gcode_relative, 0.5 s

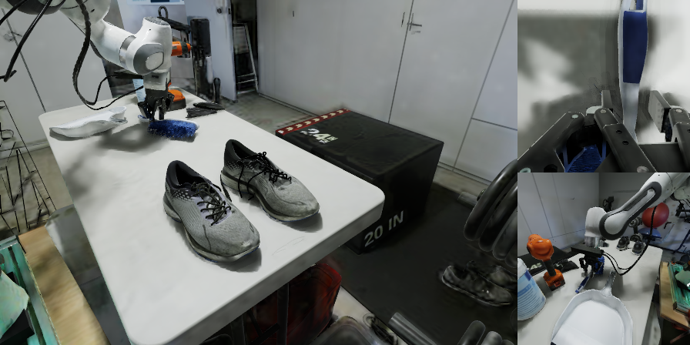R 579 405 23, -5 31 -95, 98 19 1, 40. Camera 145 -606 436, 57 63 -53, 73 -68 -3

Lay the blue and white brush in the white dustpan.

G91 G1 X0.2 Y1.2 Z-1.3 A0.0 B0.0 C0.0 S0.4
